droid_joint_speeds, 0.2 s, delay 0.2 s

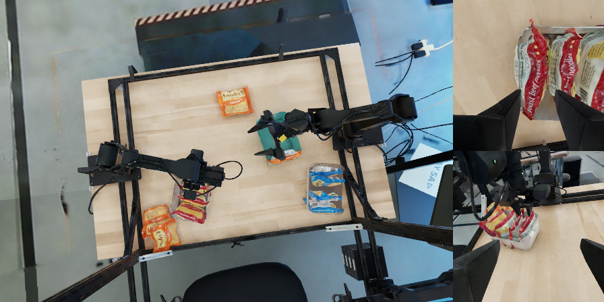R joints -2 71 47 2 -11 7, -18 -54 252, -16 92 -37, 98 10 -18, 79. L joints -17 97 78 -73 0 0, -90 177 137, 2 3 -100, -95 30 -1, 33. Camera -209 74 1448, 15 -2 -99, -15 -99 0

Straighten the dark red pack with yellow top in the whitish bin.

[0.00, 0.00, 0.00, 0.00, 0.00, 0.00, 0.00, 0.01, -0.16, -0.35, 0.20, 0.02, 0.27, 0.60]
